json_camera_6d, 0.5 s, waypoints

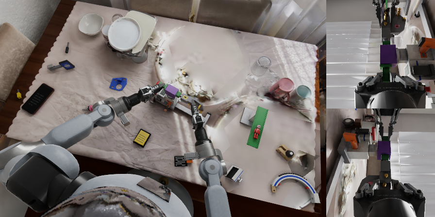R 129 -23 936, -20 -92 34, -2 -34 -94, 29. L 0 -103 960, 88 -44 16, 0 33 94, 18. Camera 1011, 0 -35 -94
{"right": {"position": [0.129, -0.023, 0.936], "rotation": [-0.980, 0.192, -0.053, -0.015, -0.339, -0.941], "gripper": 0.029}, "left": {"position": [0.000, -0.103, 0.960], "rotation": [0.472, 0.831, -0.295, -0.001, 0.334, 0.942], "gripper": 0.018}}

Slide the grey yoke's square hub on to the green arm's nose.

{"right": {"position": [0.121, -0.027, 0.937], "rotation": [-0.977, 0.204, -0.063, -0.010, -0.341, -0.940], "gripper": 0.000}, "left": {"position": [0.002, -0.099, 0.959], "rotation": [0.461, 0.835, -0.301, 0.002, 0.338, 0.941], "gripper": 0.000}}
